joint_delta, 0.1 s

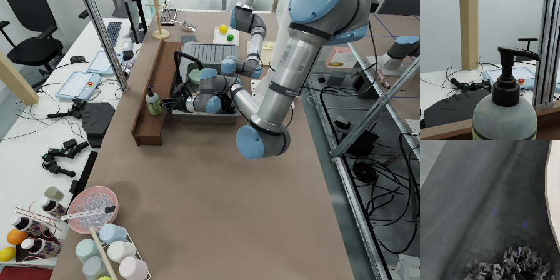R joints 14 -25 59 -67 104 53, 301 216 23, -4 23 -97, 48 -85 -22, 56. L joints -39 -115 -101 35 67 139, 646 317 204, 87 -35 -34, -37 -93 0, 29. Camera 378 1117 1003, 2 -58 -81, -100 -4 1

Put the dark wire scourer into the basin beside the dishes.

R500500499500500500466 L500500500500500500501
